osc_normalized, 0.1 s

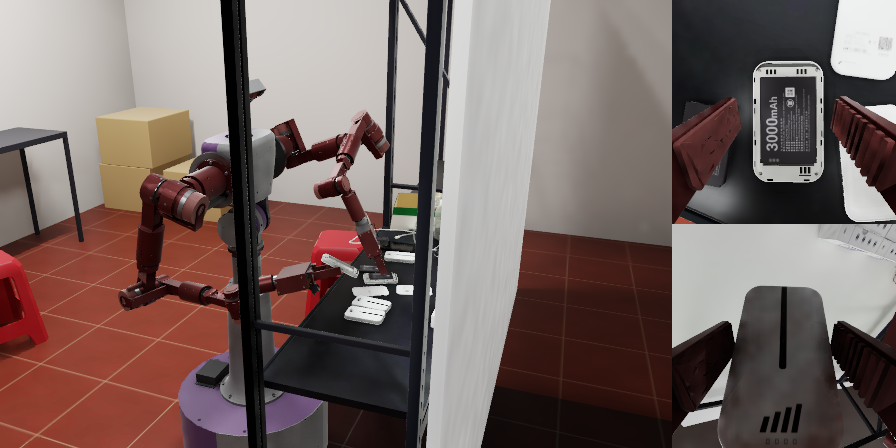R 444 -303 152, 92 32 24, -27 94 -22, 63. L 494 -22 51, 38 16 -91, 38 -92 -1, 59. Camera 938 -1681 816, -32 88 -34, 94 34 0

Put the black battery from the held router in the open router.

[0.000, 0.000, 0.000, 0.000, 0.000, 0.000, 0.54, 0.000, -0.003, 0.019, 0.000, 0.000, 0.000, -0.34]
